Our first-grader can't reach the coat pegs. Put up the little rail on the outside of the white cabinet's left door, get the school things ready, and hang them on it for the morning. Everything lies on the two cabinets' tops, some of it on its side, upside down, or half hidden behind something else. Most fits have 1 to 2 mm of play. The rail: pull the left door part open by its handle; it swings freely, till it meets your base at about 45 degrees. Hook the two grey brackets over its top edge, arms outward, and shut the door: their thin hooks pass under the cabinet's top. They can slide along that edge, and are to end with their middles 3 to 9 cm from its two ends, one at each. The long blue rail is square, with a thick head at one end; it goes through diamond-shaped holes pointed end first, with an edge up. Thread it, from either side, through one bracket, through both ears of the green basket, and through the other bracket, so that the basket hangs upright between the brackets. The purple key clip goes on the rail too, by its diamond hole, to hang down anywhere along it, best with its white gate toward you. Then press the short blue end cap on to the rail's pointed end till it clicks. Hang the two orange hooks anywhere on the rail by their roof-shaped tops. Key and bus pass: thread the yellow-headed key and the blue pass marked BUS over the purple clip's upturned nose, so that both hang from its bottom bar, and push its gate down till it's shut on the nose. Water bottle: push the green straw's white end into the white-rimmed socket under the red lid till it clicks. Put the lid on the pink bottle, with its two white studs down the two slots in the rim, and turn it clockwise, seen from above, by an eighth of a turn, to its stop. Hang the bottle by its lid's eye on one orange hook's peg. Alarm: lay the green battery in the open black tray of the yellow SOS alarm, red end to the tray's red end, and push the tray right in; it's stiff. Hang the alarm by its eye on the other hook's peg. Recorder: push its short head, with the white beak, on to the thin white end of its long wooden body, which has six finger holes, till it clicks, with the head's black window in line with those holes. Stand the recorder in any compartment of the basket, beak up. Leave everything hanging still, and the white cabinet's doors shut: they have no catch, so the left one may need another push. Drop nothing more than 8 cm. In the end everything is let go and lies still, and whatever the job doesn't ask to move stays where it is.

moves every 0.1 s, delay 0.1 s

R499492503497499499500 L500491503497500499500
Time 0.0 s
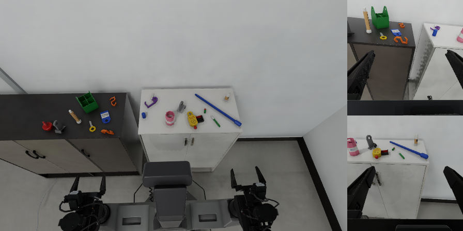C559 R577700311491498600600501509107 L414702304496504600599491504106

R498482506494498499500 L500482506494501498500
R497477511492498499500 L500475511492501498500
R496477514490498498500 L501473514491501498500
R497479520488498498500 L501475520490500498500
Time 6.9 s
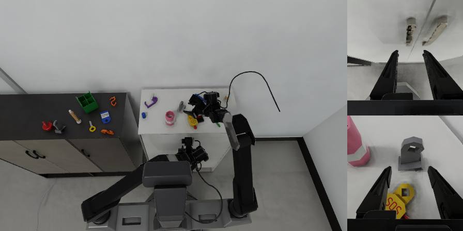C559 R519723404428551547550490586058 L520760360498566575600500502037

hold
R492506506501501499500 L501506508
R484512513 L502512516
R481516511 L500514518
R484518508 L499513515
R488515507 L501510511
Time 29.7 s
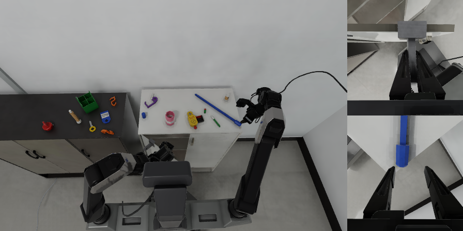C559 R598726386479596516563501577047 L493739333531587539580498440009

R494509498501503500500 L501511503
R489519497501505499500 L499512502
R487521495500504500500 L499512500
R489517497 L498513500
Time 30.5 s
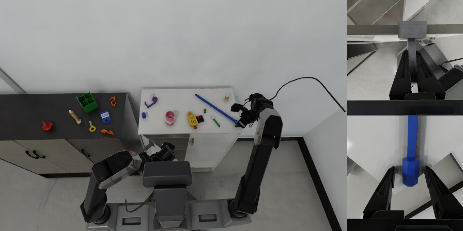C559 R593737386480596519567499574033 L494746334532587538580498440009

R498504499499500500468 L496504498
R499504499499500500479 L496504498
R498503498499500500479 L496504498
R498504498499500500479 L496504498
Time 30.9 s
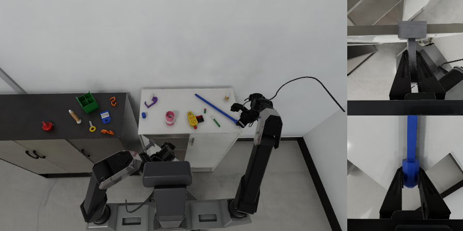C559 R593737386481596519568499574022 L494746334532587539580498440009

R499494498 L496504498
R499486497 L496504498
R500482498 L497503498
R501484502 L497503498
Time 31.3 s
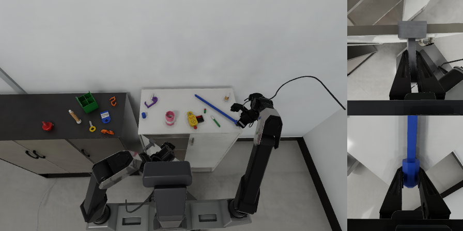C559 R593734384480597516568502574022 L494746334532586539580497440009

R501485502 L497503498
R501486501 L497503498
R501485501 L497503498
R501486502 L497503498
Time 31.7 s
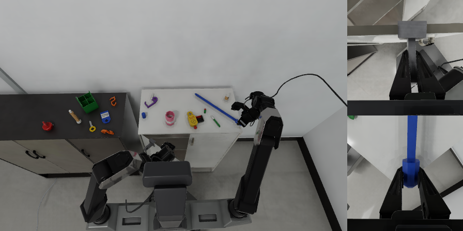C559 R593732384480597516568502574022 L494746334532586539580497440009

R501486502 L497503498
R501487502 L497503498
R501487501 L497503498
R501490502 L497503498
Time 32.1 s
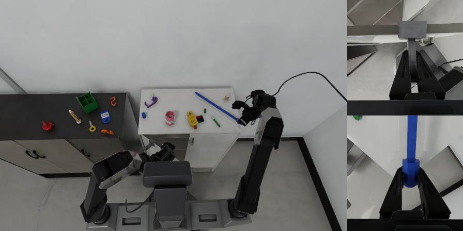C559 R593729384480597516568502574022 L494746334532587539580497440009

R502493502 L497503499
R502494502 L497503499
R501495501 L497503498
R501495502 L497503498
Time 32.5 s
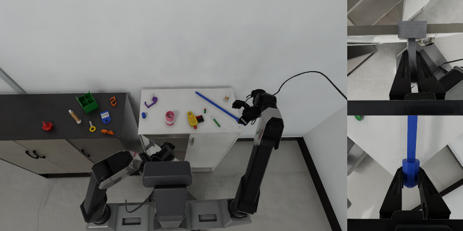C559 R593728384480597516568501574022 L494746334532587539580497440009

R502495502 L497503498
R501496501 L497503498
R501498500 L497503498
L497503499
L497503499
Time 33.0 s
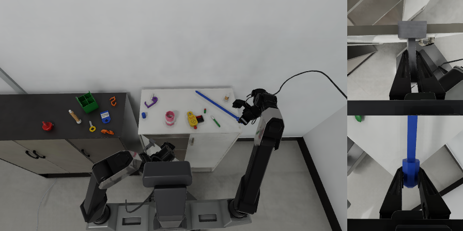C559 R593727384480597517568500574022 L494746334532587539580497440009

L497503499
L497503499
L499501500500500500492
L501498501
L501499501500500500522
L501499501500500500522
L502498502501500499517
L505494503502500497500
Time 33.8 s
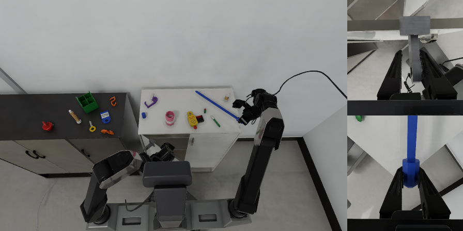C559 R593727384480597517568501574022 L493747334530588537580498440029

L506494504502500497500
L506493504502500497500
L505494503
L499484497
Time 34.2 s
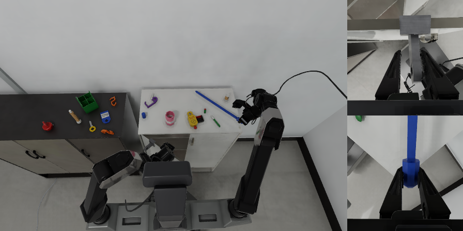C559 R593727384480597517568501574022 L493747334530588537580498440030

L493473490
L487467494505503499492
L484469500509506498492
L479478508513508499486
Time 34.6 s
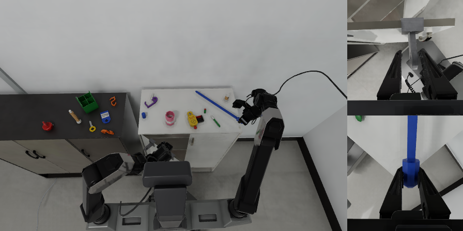C559 R593727384480597517568501574022 L490736332534584541576500435023

L477484515515509500490
L477505516512508505482
L478521514508507508486
L481533510504506511500
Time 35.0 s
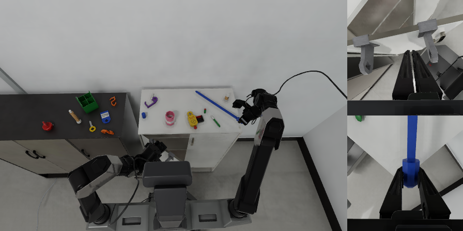C559 R593727384480597517568501574022 L482735338537577551566517427000

L483537508501504511500
L489535511500504510500
L492534515500504510500
L503522519500503506500
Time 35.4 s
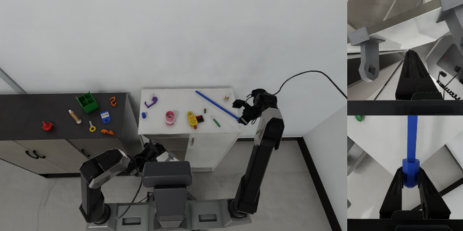C559 R593727384480597517568501574022 L477749343528582550557527423000

L512510522
L515502520
L513500516
L514502516
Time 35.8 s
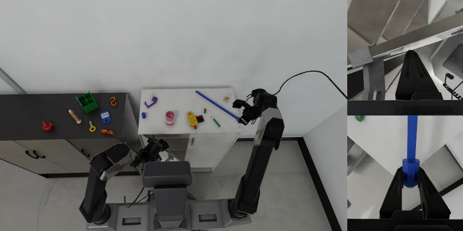C559 R593727384480597517568501574022 L481750349528582550557528422000

L516501519
L518498525
L515498524
L510500518
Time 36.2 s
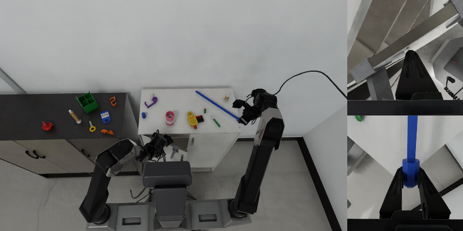C559 R593727384480597517568501574022 L487750359528582550557528423000

L507501514
L505502512
L504501512
L503501509
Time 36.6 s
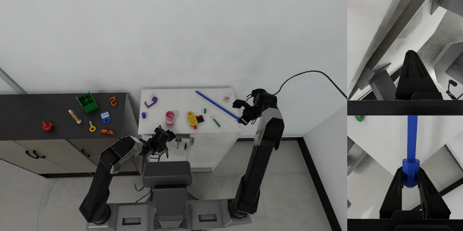C559 R593727384480597517568501574022 L489750363528582550557528423000

L502501507
L502501507
L501501507
L501501508
